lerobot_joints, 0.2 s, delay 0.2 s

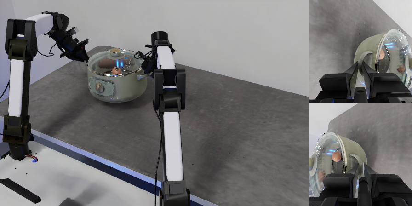R joints 35 135 133 -44 -11 43, 494 75 153, 43 52 -74, 6 -83 -55, 10. L joints 20 117 106 -58 36 0, 469 373 147, 45 -44 -78, 12 -83 54, 10. Camera -586 -576 842, 72 42 -55, 50 -86 0
{"right_j1.pos": 35.5, "right_j2.pos": 134.7, "right_j3.pos": 132.7, "right_j4.pos": -44.1, "right_j5.pos": -10.9, "right_j6.pos": 42.7, "right_grip.pos": 12, "left_j1.pos": 20.5, "left_j2.pos": 116.9, "left_j3.pos": 105.9, "left_j4.pos": -58.4, "left_j5.pos": 35.8, "left_j6.pos": -0.1, "left_grip.pos": 11}

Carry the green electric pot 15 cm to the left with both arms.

{"right_j1.pos": 37.0, "right_j2.pos": 136.2, "right_j3.pos": 133.6, "right_j4.pos": -38.2, "right_j5.pos": -9.0, "right_j6.pos": 44.5, "right_grip.pos": 0, "left_j1.pos": 23.7, "left_j2.pos": 118.4, "left_j3.pos": 105.4, "left_j4.pos": -54.1, "left_j5.pos": 40.4, "left_j6.pos": 4.1, "left_grip.pos": 0}
